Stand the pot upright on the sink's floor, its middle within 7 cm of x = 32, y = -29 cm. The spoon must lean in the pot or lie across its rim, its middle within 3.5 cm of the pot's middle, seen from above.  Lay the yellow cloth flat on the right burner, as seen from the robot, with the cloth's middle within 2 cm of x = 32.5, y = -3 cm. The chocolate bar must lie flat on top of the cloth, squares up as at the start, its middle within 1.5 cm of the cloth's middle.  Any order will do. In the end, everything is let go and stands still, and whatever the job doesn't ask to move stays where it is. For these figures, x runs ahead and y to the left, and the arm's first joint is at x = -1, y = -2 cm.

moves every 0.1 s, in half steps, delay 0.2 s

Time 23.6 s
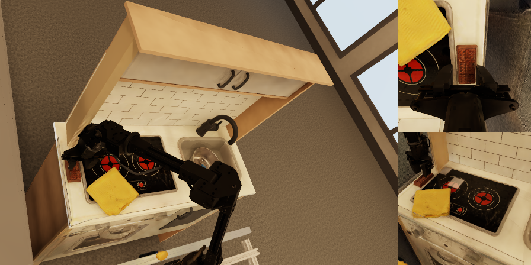C542 R540689356500600501406500465036

R502516499
R500516500
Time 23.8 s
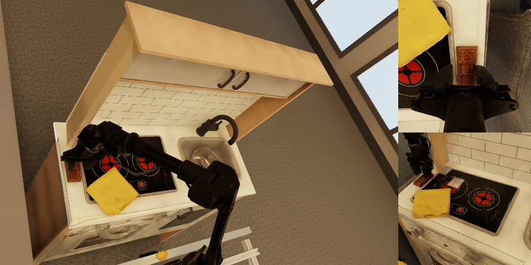C542 R540691356500600500406500465036

R502516499500496500500
R502516499
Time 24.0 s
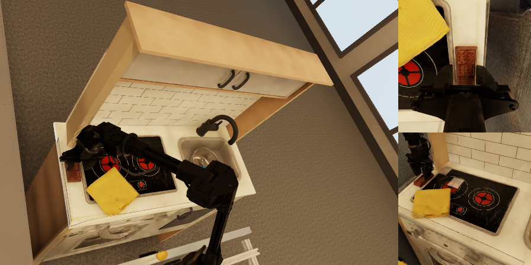C542 R540692356500600501406500465036

R502516499
R502518499
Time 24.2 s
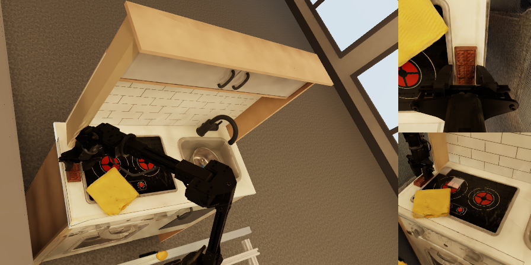C542 R539693356499600501406500465036

R503512497
R502506499
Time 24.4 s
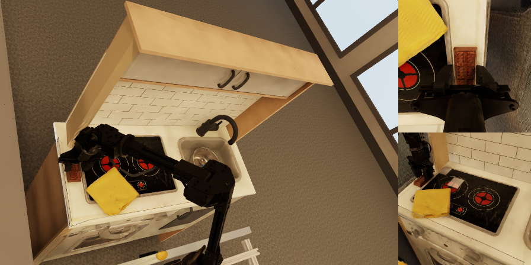C542 R539695356499600501406500465036

hold
hold
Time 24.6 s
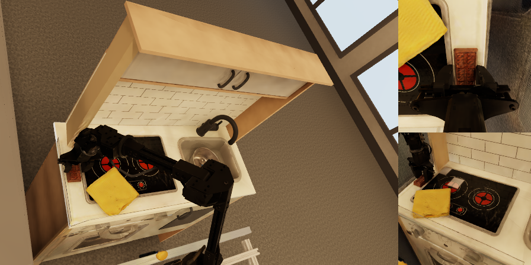C542 R539695356500600501406500465036

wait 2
R502502499500498500465
R502502499500500500465
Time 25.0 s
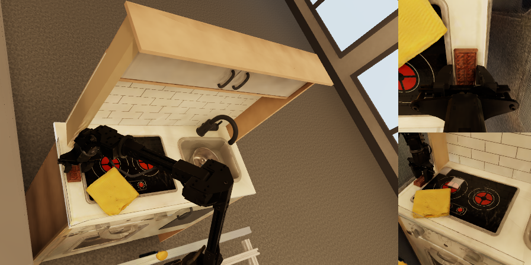C542 R539695356500600501406500465036

R500500500500500500470
R501500502500500500470
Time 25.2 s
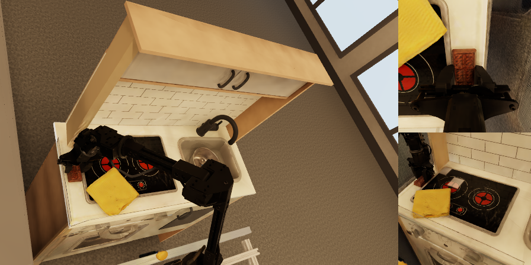C542 R539695356499600501406500465031

R502500499500500500470
R500482500
R502466499
R501458502
R498454501
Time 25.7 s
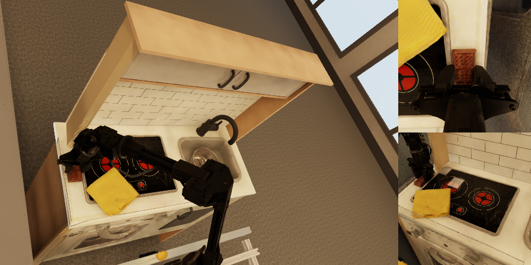C542 R539695356500600501406500465031

R497468503
R497484503
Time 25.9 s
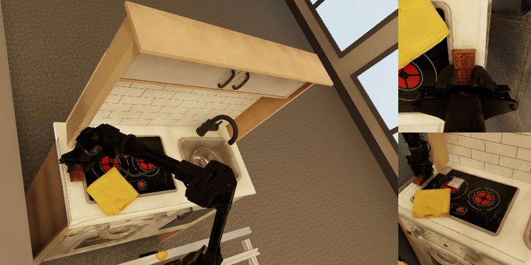C542 R540692355501600500406501465031

R497488503
R498490501
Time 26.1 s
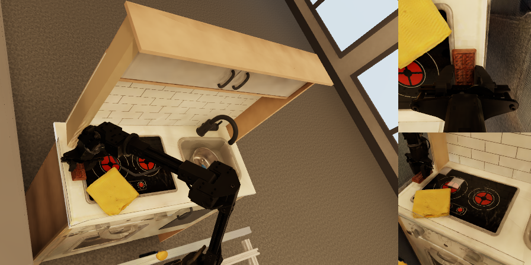C542 R540690355501600500406501465031

R498490501
R498490501
R497492503
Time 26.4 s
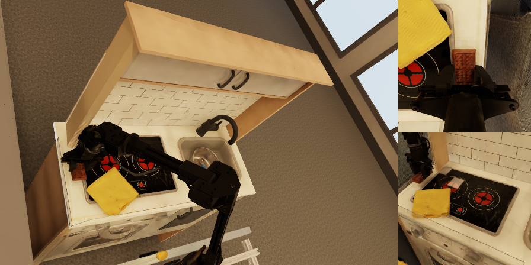C542 R540690355501600500406501465031

R498496501
hold
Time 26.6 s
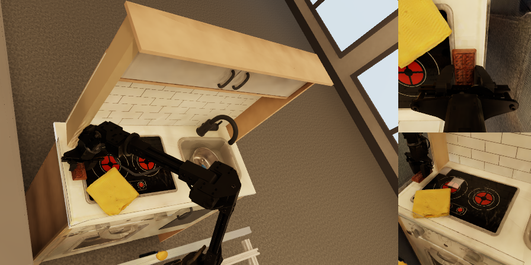C542 R540690355501600500406501465031

hold
R523500494
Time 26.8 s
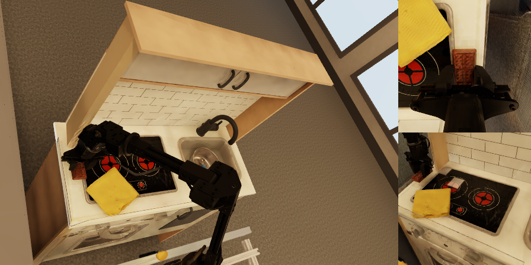C542 R540689355500600500406500465031

R544498488
R564498484
R572500484
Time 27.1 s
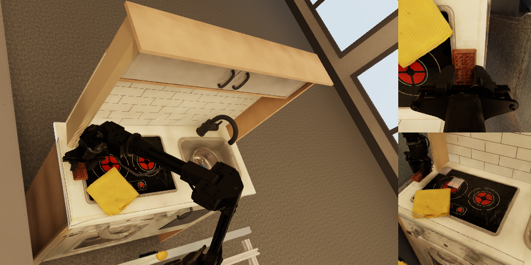C542 R542688354500600500407500464031

R574498487
R547498495
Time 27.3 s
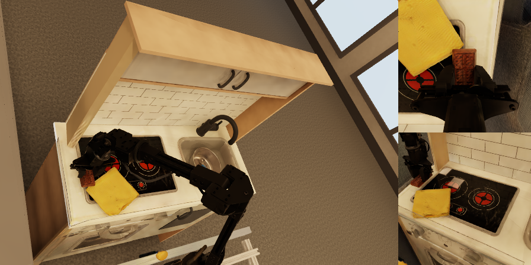C542 R548689351501600500407501463031

R548502492
R562506488
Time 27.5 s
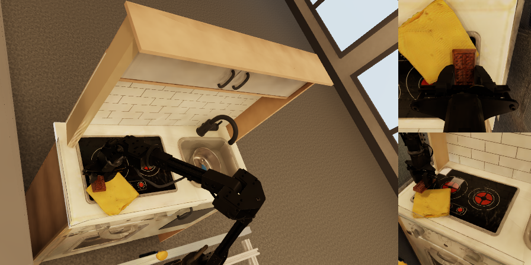C542 R555688350501600500407501463031

R570508485
R547522495
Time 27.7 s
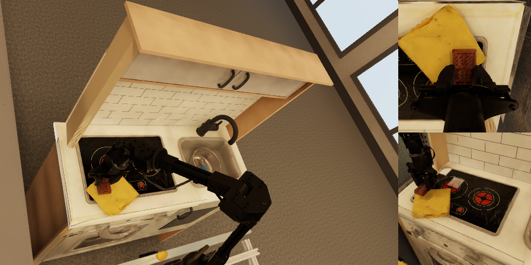C542 R559689349500600500407500462031

R526536500
R514528499500502500525
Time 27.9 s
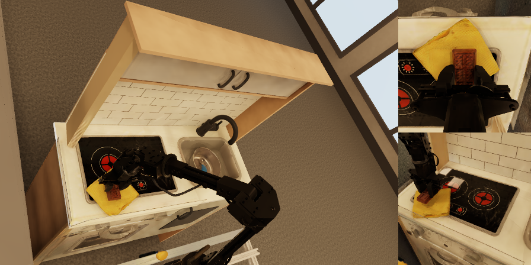C542 R565689348500600500407500463031

R510516497499500498525
R506508498499500498520
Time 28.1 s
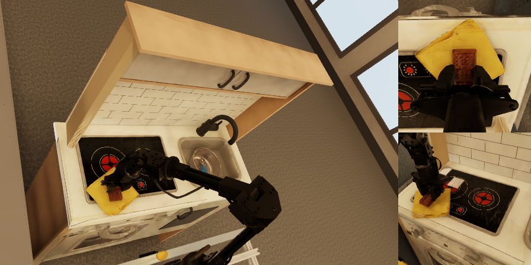C542 R566691348499600502407499463033

R504508499
R504508499
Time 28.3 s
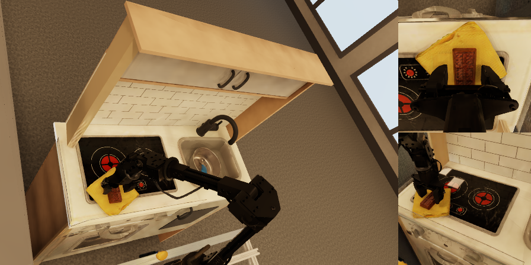C542 R566692348499600502407499463052

R506508501
R503504500
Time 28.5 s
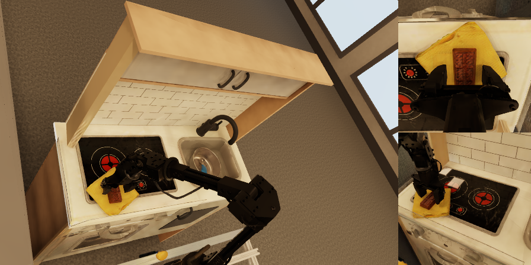C542 R566692348499600502407500463054

R504512499
R501518502
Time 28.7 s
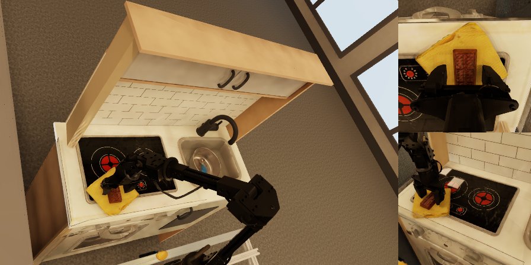C542 R567693348499600501407500463054

R502524499
R502524499
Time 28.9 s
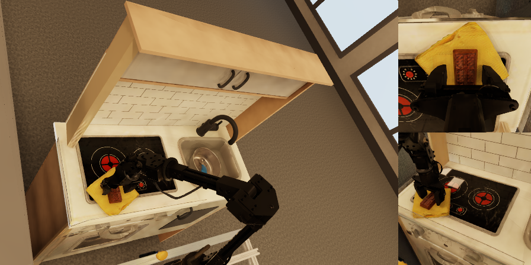C542 R567694348499600502407500464054

R509518505
R513514510
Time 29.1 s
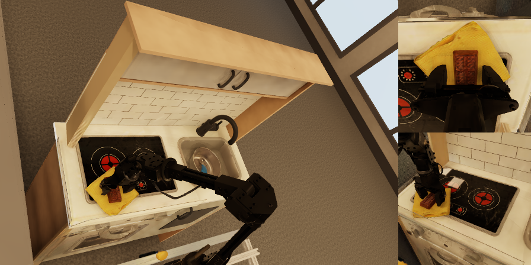C542 R566694349498600503407499464054

R523516522
R532514533
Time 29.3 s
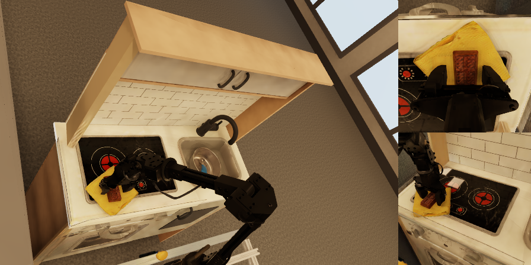C542 R566694349497600503407499463054

R542514546497504497500
R551516551496504495500
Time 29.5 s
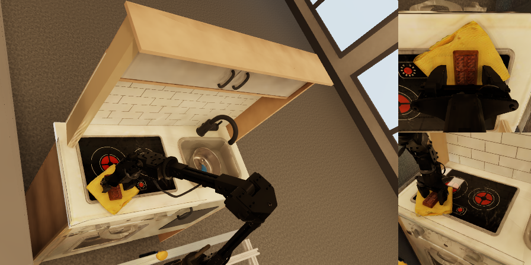C542 R567694351496600503408498462054

R554516554495506497500
R554516554495506497500
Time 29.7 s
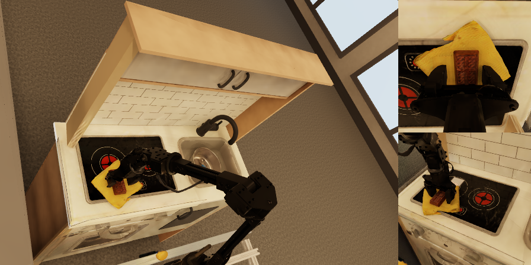C542 R570694356496600504408498461054

R554516554493506495500
R555516553493506495500
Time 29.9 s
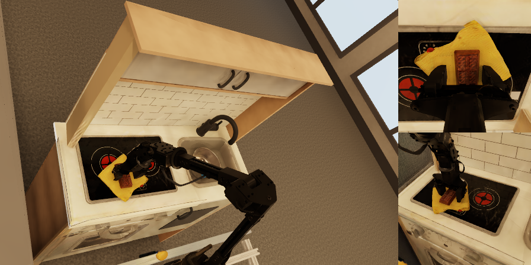C542 R574694362496600505408498461054

R554516552495506497500
R554516552495506497500
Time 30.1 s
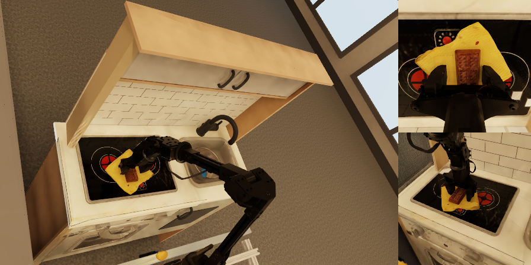C542 R577694368496600505408499461054

R547516542495504497500
R542514536495504497500
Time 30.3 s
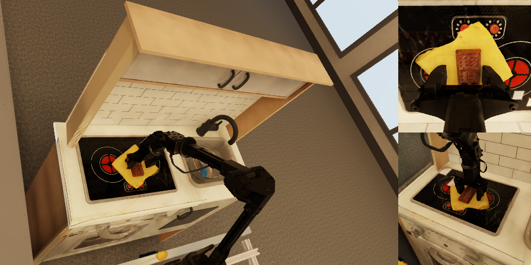C542 R581694374497600505408499462054

R532516523495504497500
R525516516496504498500
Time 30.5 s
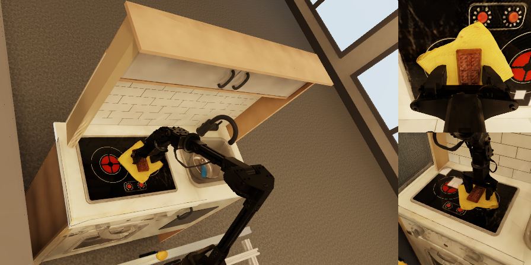C542 R585694378497600505407499462054

R518494503
R513470497495500497500
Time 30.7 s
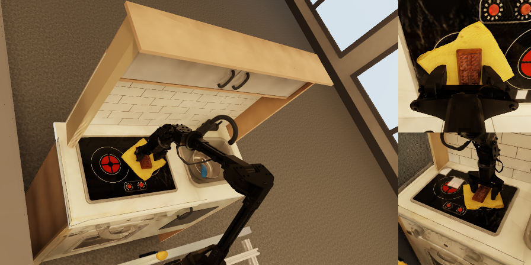C542 R587694381497600505407499463054

R516440487
R513412482
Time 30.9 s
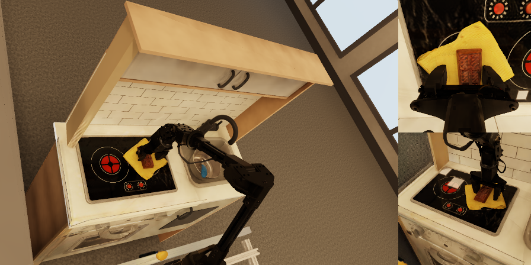C542 R589694381498600503407499464054

R509414485
R509434485
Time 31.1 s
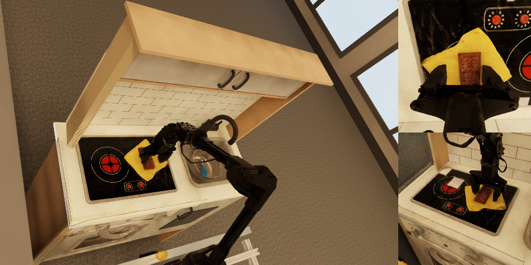C542 R590687378499600500407499464054

R507466492
R503488497
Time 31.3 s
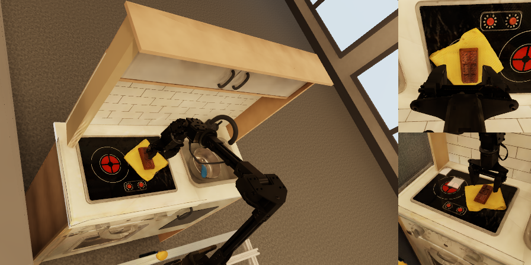C542 R591681377499600501407499464054

R503496497
R503496497
